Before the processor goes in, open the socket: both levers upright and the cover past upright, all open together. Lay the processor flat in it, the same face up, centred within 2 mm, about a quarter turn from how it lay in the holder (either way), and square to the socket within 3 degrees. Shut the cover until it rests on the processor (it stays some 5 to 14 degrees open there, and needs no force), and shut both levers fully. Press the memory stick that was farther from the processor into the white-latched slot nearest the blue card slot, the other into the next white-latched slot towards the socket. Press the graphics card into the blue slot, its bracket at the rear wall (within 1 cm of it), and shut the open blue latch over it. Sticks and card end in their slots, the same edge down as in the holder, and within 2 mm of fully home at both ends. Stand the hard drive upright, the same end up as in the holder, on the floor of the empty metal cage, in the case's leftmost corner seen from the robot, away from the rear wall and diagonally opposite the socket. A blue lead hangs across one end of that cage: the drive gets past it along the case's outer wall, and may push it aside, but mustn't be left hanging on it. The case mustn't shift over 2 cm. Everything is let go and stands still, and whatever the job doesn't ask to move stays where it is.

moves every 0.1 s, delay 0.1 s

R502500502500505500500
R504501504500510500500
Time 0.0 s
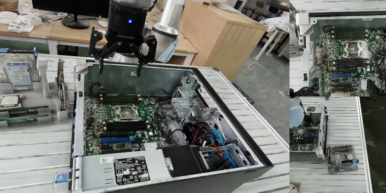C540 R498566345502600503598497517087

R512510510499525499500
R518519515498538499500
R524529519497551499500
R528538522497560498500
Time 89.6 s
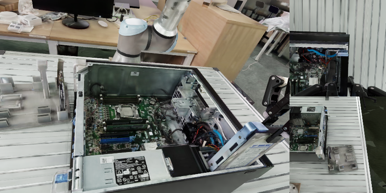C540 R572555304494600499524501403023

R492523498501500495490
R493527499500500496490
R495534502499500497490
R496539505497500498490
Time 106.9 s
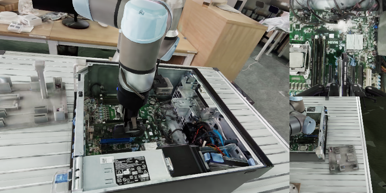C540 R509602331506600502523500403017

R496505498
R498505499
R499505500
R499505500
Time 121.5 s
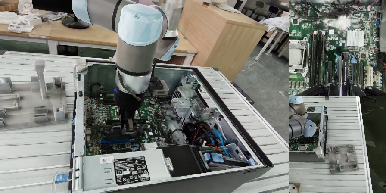C540 R508604331505600499524498403017

hold
hold
hold
hold
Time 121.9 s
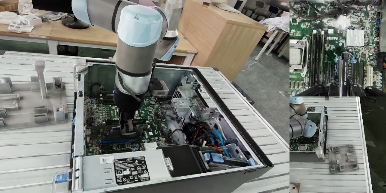C540 R507604331505600499524498403017

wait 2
R501498501
R501495501
R501494502
R501494502
R500495501
R500497500
R500498499
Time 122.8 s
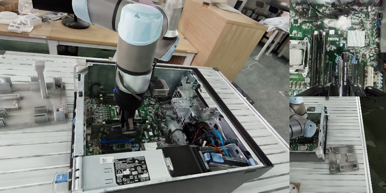C540 R508604331505600499524498403017

R500500499
hold
R500501499
R500502499
R500503500
R500502500
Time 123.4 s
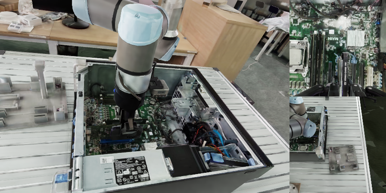C540 R508604331505600499524498403017

R500502500
hold
hold
hold
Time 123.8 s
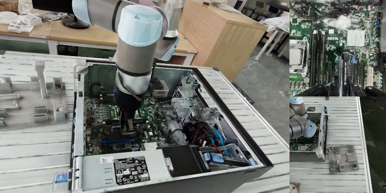C540 R508604331505600499524498403017

hold
R500500500
R500499500500500501490
R501499499
R501499499500500502490
R501499498
R501499498
R501499497
R501499497
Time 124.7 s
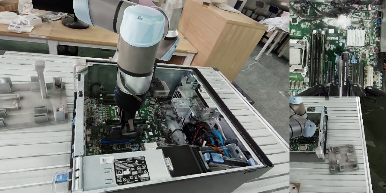C540 R508605331503600499524498403017

R501499497
R501499498
R501499498
R501499498
R501499498
R501499498
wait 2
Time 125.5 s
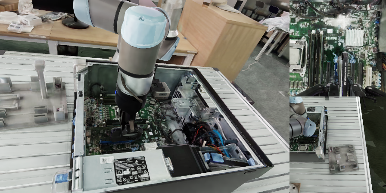C540 R508604330503600499524498403017

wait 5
R499500500
R498500500
R498501500
R497501500
R497501501
R497501501
R498501501
R499501502
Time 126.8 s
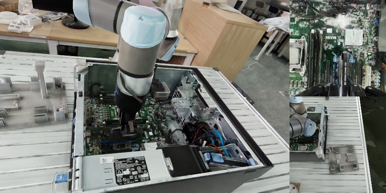C540 R508604330503600499524498403017

R499501502
R499501502
R499500502
R499500502
R499500502
R499500502
R499500502
R499500502
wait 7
R500501501
hold
hold
R500501501
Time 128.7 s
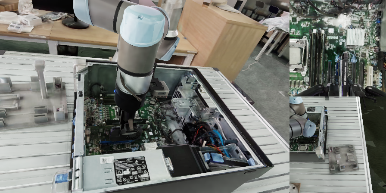C540 R507605331503600499524498403017

hold
R500500501
hold
hold
hold
hold
hold
R500501500
hold
R500501499
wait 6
R501499499
R501497500
R501494501
R501492501
R501493502
R501495500
R501498500
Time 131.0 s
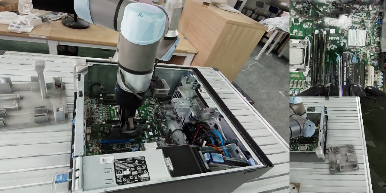C540 R507604332503600499524498403017

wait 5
R501498497502501501490
R502497496505501501490
R501498496505501501490
R501500497505501501490
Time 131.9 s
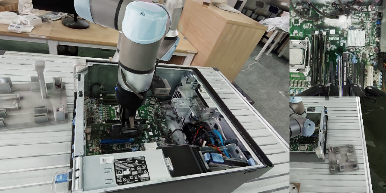C540 R508603332503600500524499403017

R500502498503501501490
R500504499
R500504500
R500505500
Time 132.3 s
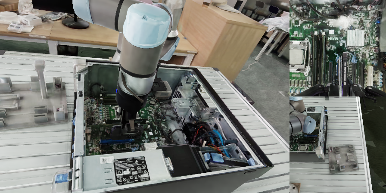C540 R508603331502600503523503403017

R500504500
R500505500
R500505500
R500504500
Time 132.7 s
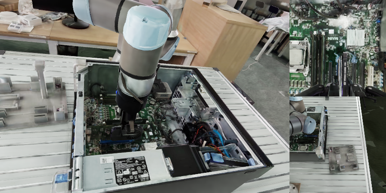C540 R508604331502600503523503403017

R500503500
R500502501
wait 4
R500497500
R500493500
R500490501
R501487501500500502490
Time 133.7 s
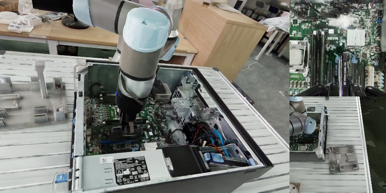C540 R508604331502600503523503403017

R501490499
R501494499
R500497499
R500500498
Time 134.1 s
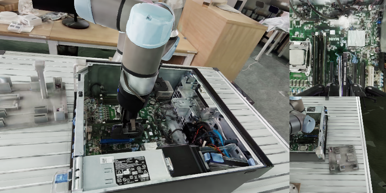C540 R508602331500600504523504403017

R500501498
R500502498
R500503499
R500504499
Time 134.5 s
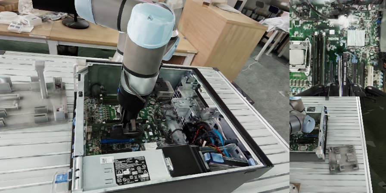C540 R508602331500600503523503403017

R500504499
R500504499
R500504499
R500504500
